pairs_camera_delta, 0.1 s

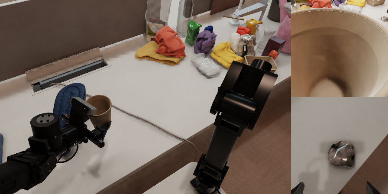R 367 -3 865, 15 16 98, 96 19 -18, 70. L -140 68 674, 58 -36 74, 80 44 -41, 63. Camera 702, 0 -68 -73

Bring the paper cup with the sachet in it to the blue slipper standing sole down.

R: position x=+8 y=+12 z=+28 rotation rx=-0.2 ry=+0.1 rz=-0.1 grip=-3 | L: position x=+0 y=+0 z=+0 rotation rx=+0.1 ry=+0.0 rz=+0.0 grip=-11
